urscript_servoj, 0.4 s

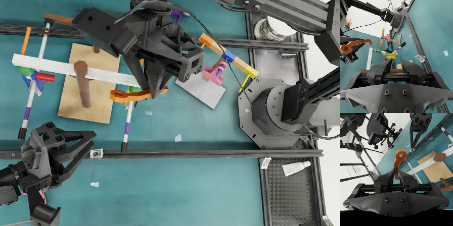R joints -15 10 -13 37 104 -51, -23 -82 283, -60 -3 -80, 58 67 -47, 11. L joints -35 10 32 93 57 -59, -97 21 161, 43 -84 -33, -47 11 -88, 26. Camera -171 -3 758, 22 -22 -95, -3 -97 22
servoj([-0.2576, 0.1682, -0.2311, 0.6497, 1.8175, -0.8857]) # right
rq_move(219) # right
servoj([-0.6078, 0.1671, 0.5561, 1.6289, 1.0015, -1.0300]) # left
rq_move(172) # left

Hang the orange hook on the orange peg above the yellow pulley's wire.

servoj([-0.4605, 0.1839, -0.1363, 0.7713, 1.8714, -1.1809]) # right
rq_move(255) # right
servoj([-0.6503, 0.3937, 0.4097, 1.7074, 1.1788, -1.0174]) # left
